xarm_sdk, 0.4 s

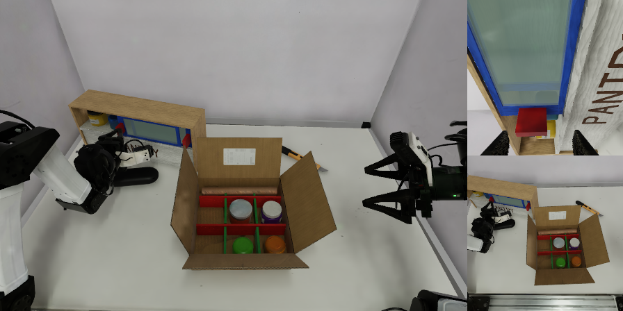R 190 -279 274, 30 85 -42, -94 33 0, 85. L 488 327 124, 100 1 -4, -4 1 -100, 57. Camera -183 -18 678, 74 0 -67, 2 -100 2
right.set_servo_cartesian([190.0, -278.8, 273.8, -179.4, 65.1, -109.0])
right.set_gripper_position(766)
left.set_servo_cartesian([488.4, 327.0, 123.9, -92.0, 0.3, -89.6])
left.set_gripper_position(509)

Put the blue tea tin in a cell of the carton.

right.set_servo_cartesian([189.9, -278.6, 274.1, -179.1, 65.2, -108.6])
right.set_gripper_position(771)
left.set_servo_cartesian([454.6, 351.2, 124.8, -93.9, -13.5, -89.5])
left.set_gripper_position(566)
